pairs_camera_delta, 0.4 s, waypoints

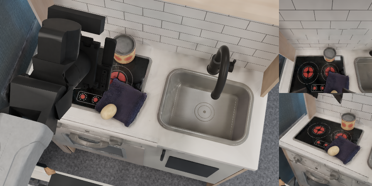R -106 -53 725, 19 -42 89, 97 24 -9, 74. Camera 874, 0 -35 -94

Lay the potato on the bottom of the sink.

position x=+2 y=+34 z=+30 rotation rx=-5.3 ry=-0.3 rz=+5.7 grip=-12
